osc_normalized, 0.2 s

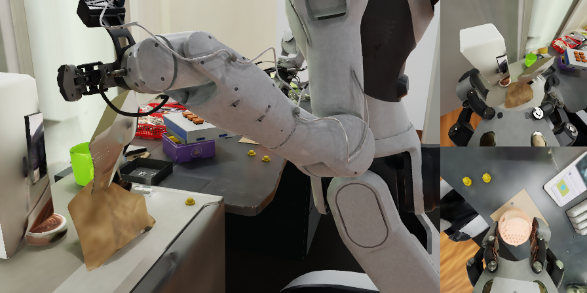R 278 -315 92, 28 41 -87, 82 -57 0, 67. L 361 445 356, 89 -39 -25, -40 -92 -1, 120. Camera -169 1136 543, 36 -86 -35, -92 -39 -1

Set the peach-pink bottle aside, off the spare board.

[0.005, 0.003, 0.003, 0.002, 0.004, 0.001, 0.04, 0.000, 0.000, 0.000, 0.000, 0.000, 0.000, -1.00]
